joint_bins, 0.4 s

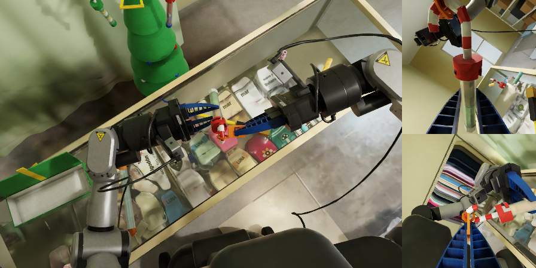R joints -41 -79 24 -102 23 -69 70, 317 -91 330, -10 97 -22, 54 -13 -83, 4. L joints -36 22 -11 -81 -60 -68 47, 403 -60 240, -1 -99 13, -57 -10 -81, 23. Camera 186 31 910, 25 -6 -97, -25 -97 0

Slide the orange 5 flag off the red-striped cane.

125 134 134 136 125 122 135 0 122 129 126 136 134 125 146 0
